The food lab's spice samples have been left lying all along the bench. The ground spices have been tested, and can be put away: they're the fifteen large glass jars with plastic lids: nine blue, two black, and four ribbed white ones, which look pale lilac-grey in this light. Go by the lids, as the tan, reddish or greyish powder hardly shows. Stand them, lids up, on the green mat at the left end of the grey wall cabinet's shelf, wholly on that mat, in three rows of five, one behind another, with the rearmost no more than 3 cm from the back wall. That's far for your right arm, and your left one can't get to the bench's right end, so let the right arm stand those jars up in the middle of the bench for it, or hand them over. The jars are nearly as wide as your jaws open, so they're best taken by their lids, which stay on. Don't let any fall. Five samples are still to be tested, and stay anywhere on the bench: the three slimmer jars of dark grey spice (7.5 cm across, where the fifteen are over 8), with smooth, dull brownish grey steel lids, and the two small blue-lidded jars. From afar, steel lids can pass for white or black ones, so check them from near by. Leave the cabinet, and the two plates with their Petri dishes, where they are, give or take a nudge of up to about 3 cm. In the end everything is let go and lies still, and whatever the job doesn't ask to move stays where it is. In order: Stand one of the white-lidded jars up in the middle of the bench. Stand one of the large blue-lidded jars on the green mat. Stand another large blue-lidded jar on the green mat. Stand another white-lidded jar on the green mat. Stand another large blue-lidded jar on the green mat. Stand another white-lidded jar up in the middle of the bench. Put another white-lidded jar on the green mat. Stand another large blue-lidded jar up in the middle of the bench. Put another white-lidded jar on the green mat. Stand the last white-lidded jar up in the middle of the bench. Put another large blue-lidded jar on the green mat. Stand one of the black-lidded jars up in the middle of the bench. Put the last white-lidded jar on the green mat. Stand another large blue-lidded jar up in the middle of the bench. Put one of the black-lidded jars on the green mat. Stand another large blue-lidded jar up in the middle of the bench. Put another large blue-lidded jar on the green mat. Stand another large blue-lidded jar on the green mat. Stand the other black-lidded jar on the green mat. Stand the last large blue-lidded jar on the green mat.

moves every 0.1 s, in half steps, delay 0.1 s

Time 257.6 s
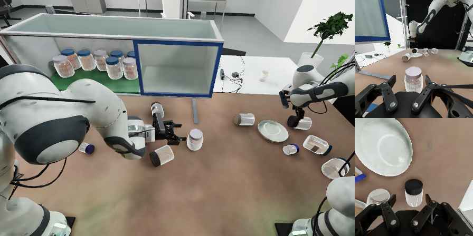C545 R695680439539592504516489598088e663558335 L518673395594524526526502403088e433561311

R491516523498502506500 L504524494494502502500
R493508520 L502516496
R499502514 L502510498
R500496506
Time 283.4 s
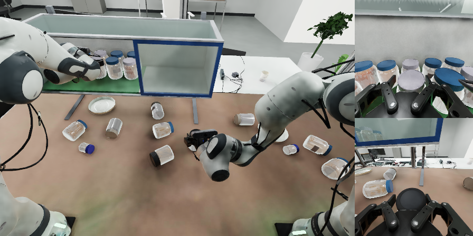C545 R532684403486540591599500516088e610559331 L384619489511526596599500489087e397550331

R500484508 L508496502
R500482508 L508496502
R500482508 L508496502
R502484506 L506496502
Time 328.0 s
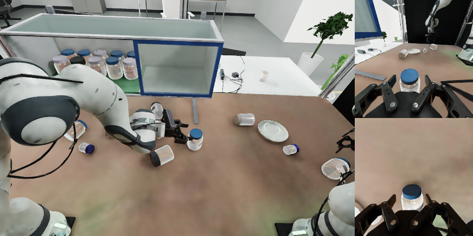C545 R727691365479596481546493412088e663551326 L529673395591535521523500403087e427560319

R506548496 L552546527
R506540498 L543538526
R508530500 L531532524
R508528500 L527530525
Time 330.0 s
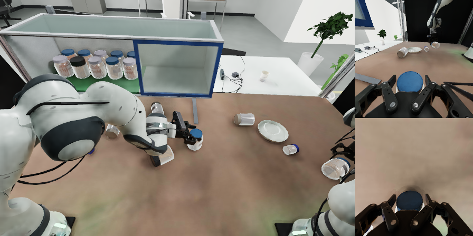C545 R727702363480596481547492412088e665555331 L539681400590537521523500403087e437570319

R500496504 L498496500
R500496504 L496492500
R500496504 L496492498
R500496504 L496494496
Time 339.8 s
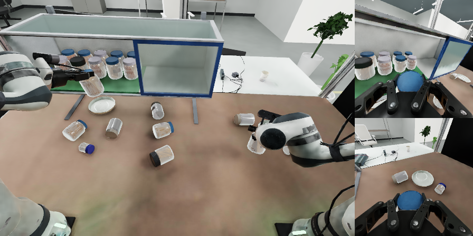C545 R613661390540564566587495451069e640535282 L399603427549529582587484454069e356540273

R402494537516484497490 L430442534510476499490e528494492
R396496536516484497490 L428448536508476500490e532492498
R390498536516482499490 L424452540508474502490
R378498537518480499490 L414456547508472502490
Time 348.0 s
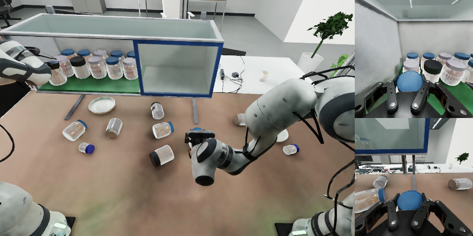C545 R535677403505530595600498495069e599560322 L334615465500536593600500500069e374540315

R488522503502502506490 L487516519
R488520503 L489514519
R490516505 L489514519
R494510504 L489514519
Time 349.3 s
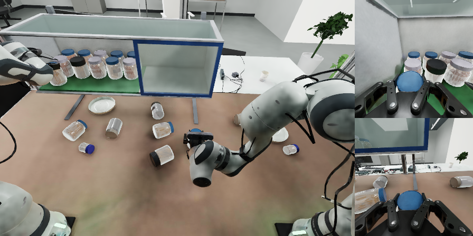C545 R533680404506528596600500494069e598563324 L332617467499536593600501501069e375541319

R504504496 L504498496
R504504498 L506498496
R504504498 L506498496
R504504498 L506498496
R504504498 L506498496
R504504498 L504498496
R504504498 L504498496
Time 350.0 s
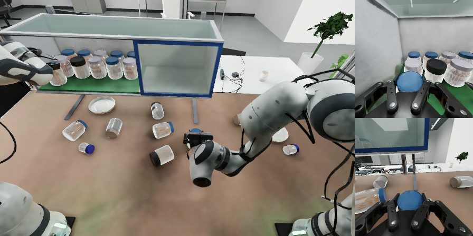C545 R533680404505528596600500494069e598563324 L333617468499536593600500501069e375541319

R504504498 L502498496
R504504498 L502498496
R504504498 L500498494
R504502498498500500520 L500500494500500500519
R504502498498500500520 L500500494500500500519
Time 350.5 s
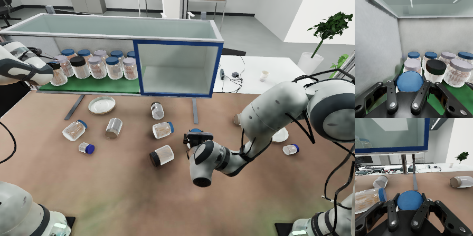C545 R533680404505529596600500494074e598563325 L333617467499536593600500501073e375541318

R504502498498500500520 L500502496500500500519
R502496500500500500508 L500504498500500500510
R496490502 L500512498
R494488502 L500518498
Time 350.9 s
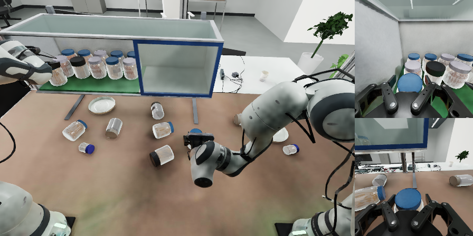C545 R534682404505530595600500494088e598563325 L333615467499535594600499501087e375541317

R494488502 L500518500
R494488502 L500512502
R494488502 L498506504
R496490502 L498504506
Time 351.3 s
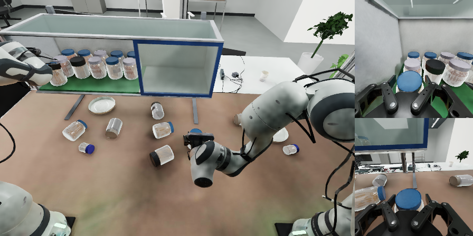C545 R534681404505530595600500495088e598563325 L333617466499536593600499501087e375541317

R496494502 L496504506
R498494500 L498500496
R498494496 L499496484
R500492492 L502490462
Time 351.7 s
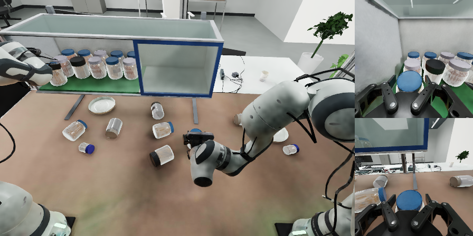C545 R533680404505530595600501495088e598562324 L333617466499536593600499501087e375540316

R499488490 L505480438
R501484486 L507470415
R505480482 L511460401
R507476478 L525462404500504498500
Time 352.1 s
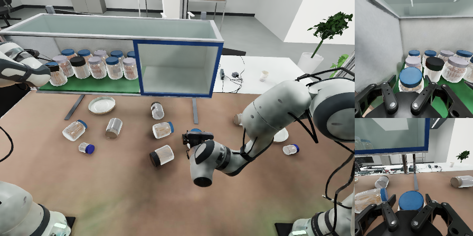C545 R532678403504529596600502496088e599561323 L333616459498537593600501502087e373539311

R513472473 L537470414498508494500
R516468467500504496500 L558484429494518492500
R518466463500506494500e519472481 L575496438487524491500
R520464461498506494500e521472479 L593506447481530487500
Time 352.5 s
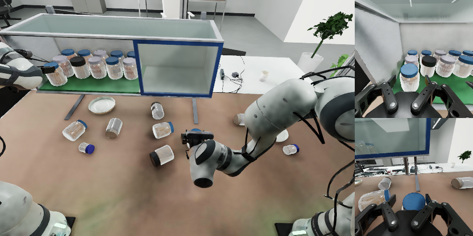C545 R530674401502528596600503497088e600559321 L337613449503539592600499497087e371537299

R522466463498506492500 L604512452479532485500
R527474472496506492500 L590508461481526487500
R529478478496506492500 L592508465481524489500
R529480480496506492500 L596510469481524491500
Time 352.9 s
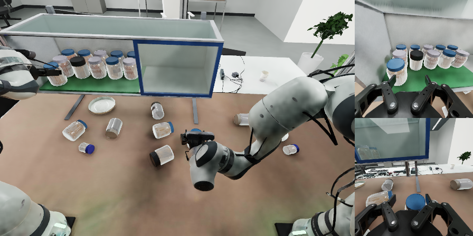C545 R530669397502527596600503497088e602556319 L349616445517548586599493484087e370536294

R527482478496506492500 L607512470480524493500
R525488481496506492500 L585506475486520495500
R525490483496506492500 L587506477486516497500
R527490482494506492500 L589508477484516499500
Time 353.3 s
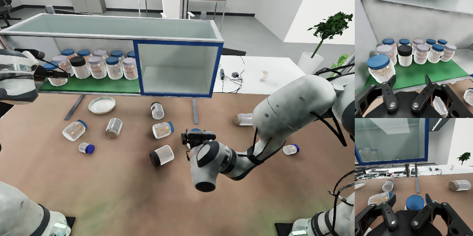C545 R530666395502527596600503497088e603554317 L361619442525555579597491476087e370536292

R529488482494506492500 L601510476480516501500
R529490484494506492500 L583506477484512501500
R531488484492506492500 L581506480484508503500
R533488482492506492500 L581508480484508505500
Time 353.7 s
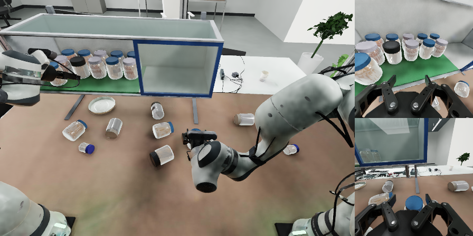C545 R531664394503527596600502497088e604552315 L375621441530562572595489469087e372536291

R533488482490506493500 L587512479482506507500
R531490484492504494500 L567508482486504507500
R533490484490504495500 L565510484486502509500
R539490484490504493500 L565514486485502511500
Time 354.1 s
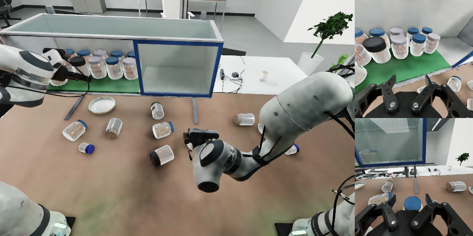C545 R533662393503528596600502497088e607550313 L388623439532569566593490466087e374535291

R541488484490504493500 L575518488483500511500
R537488486490504493500 L560514493486500509500
R539488486490504495500 L562520495489500511500
R543488486488504495500 L564524496487500513500
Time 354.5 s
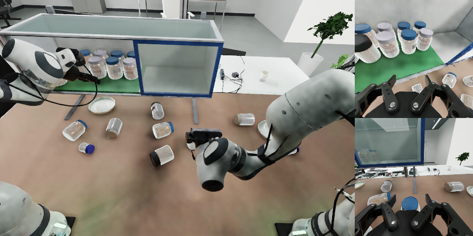C545 R536660392503530595600501497088e610548311 L400625437530574560593491464087e377535291

R547486483488504493500 L574530496485498513500
R543488486490504493500 L560524499489498511500
R545486485490504493500 L562524499490498509500
R547486485488504493500 L566524498491498511500
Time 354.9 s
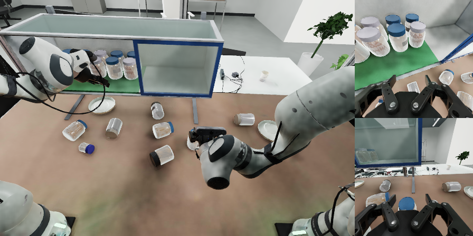C545 R540658391503533594600500497088e613545307 L411628435527579555593494463087e380535292

R551486485486504493500 L576524498491498511500
R543486486488504495500 L562520503492498508500
R545484487490504495500 L566520502494498506500
R549484487488504495500 L568520502494496508500
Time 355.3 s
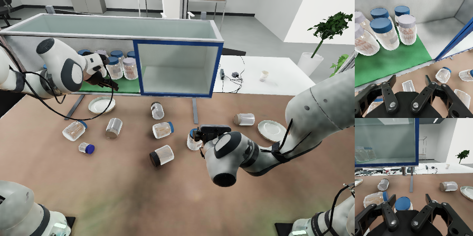C545 R544656390503537593600499497088e617542303 L422631432524582551593497462087e382536294

R553484487488504495500 L578520500494496508500
R545486489488504495500 L566516504496496506500
R547484489490504495500 L568516502496498506500
R549484489488504495500 L570518500498498506500
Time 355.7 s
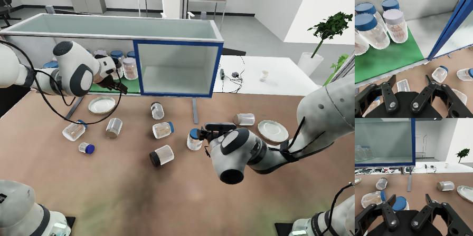C545 R549655390504540592600498497088e621540299 L433634429521584550593499462087e385536296

R553484489488504495500 L580522496498496506500
R546486491488504497500 L566518500
R546484491488504497500 L570518498500496504500
R548484491488504497500 L572518496502496506500
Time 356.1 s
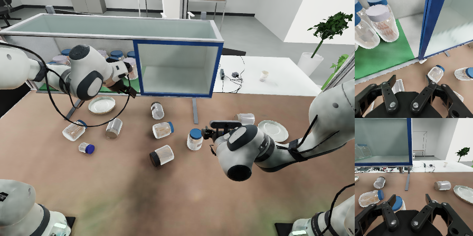C545 R554653389504543590600497497088e625538294 L443637426518585549593502463087e387536298

R552482491488504495500 L582520493502496506500
R544484492490504497500 L570516496
R544482492490504497500 L570518494502498502500
R546482491488502497500 L570520492504496504500
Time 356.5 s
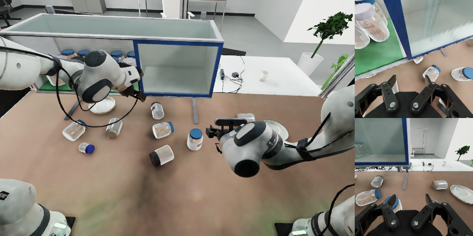C545 R559652389505546588600496497088e628537289 L454640422516585550593505462087e388537301

R550482491488502497500 L579522488506496504500
R544484492490502499500 L568518492504496502500
R544482492490504499500 L572518492506496500500
R543482490488504499500 L574522490508498500500
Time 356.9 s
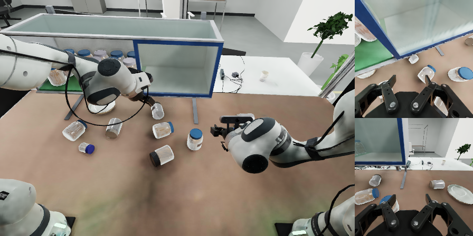C545 R565650389505550587600495497088e632536285 L464643418515584553593507463087e389538304

R546480491488502499500 L585526481510498499500
R540482494490502499500 L573522484506498498500
R542482494490502499500 L577524482508498498500
R544482492490502499500 L579526484512500495500
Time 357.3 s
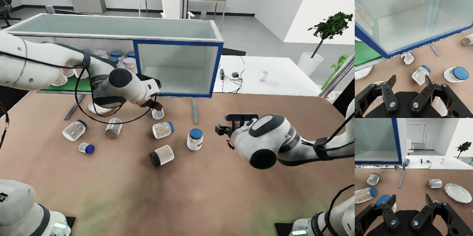C545 R570649389505553585600494498088e635536280 L474646414515582555592508463087e391539308

R546482491488502501500 L585530479516500495500
R538482492490502501500 L573526486512500495500
R540480492490502501500 L575528484514500493500
R540480492490500501500 L577528486518500491500
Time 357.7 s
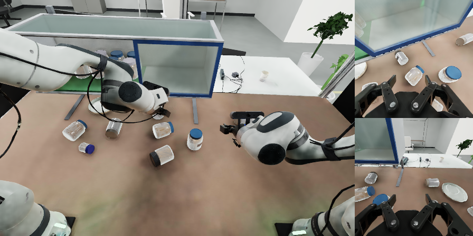C545 R575648388505556583600494498088e638536276 L484650408518578560592509462087e394541312

R544480494490500501500 L583534481519500489500
R538482494492500502500 L571528486516500491500
R538480494492502502500 L575530484515502489500
R538480494492500502500 L577530484519504487500
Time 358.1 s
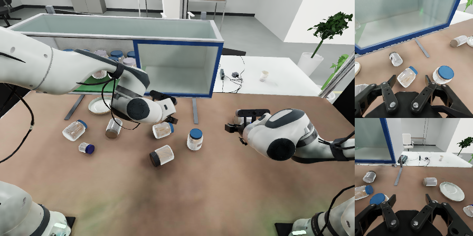C545 R580647388504559581600494499088e641536272 L494655403521573565592508461087e397543316

R542480494490500503500 L583534479523504485500
R536482494492500502500e516508457 L571530484517502487500
R534480494492502502500e514508457 L577532480519502487500
R534480494494502502500 L581532478521504483500
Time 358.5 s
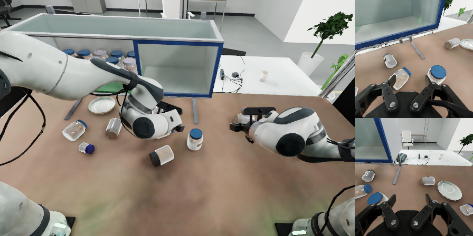C545 R585646388503562578600495500088e643536269 L502660398525566571591508460087e402545319

R534480494494500500500 L589536473525506481500
R528482494 L577532476519506483500
R526482497494500502500 L579534472519506481500
R524482497494500502500 L577530476519506481500
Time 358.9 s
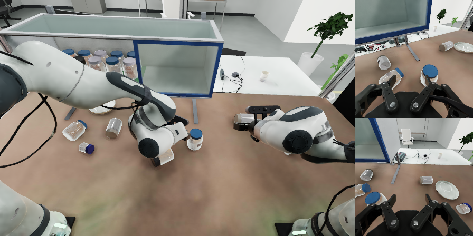C545 R589645387504563577600494500088e644537265 L511665393531557576591507458087e408549322

R522482497494500502500 L575528478519506481500
R522482497 L571526476517506481500
R518484497 L563520482513506483500
R516484497 L555516487513504483500
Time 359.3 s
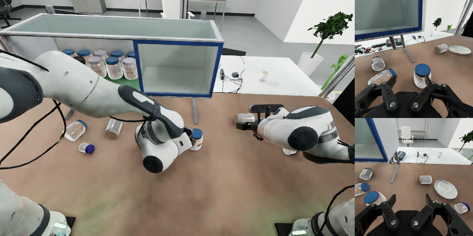C545 R591645387503565576600494500088e645538264 L517669389535549580590505457087e413553325

R514484497 L550512491511504485500
R512484499496500504500 L546510491511504485500
R512484499 L543508490509506485500
R512486499 L541508490509506485500
